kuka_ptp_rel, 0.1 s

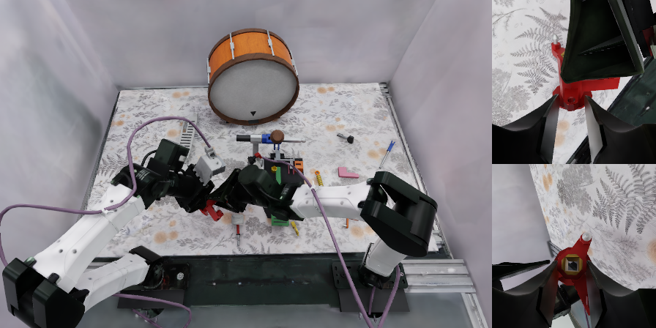R joints 61 99 51 16 -1 86, 200 127 111, 41 74 -53, -19 -50 -84, 28. L joints -28 60 49 -50 19 22, 183 163 139, 25 -50 -83, -83 -56 8, 29. Camera -126 23 853, 51 2 -86, 0 -100 -2

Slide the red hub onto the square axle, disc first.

R: PTP_REL {A1 -0.05, A2 0.10, A3 0.08, A4 0.03, A5 0.01, A6 -0.02}
R: GRIP(0.0)
L: PTP_REL {A1 -0.21, A2 -0.04, A3 0.05, A4 -0.05, A5 -0.12, A6 -0.19}
L: GRIP(29.2)
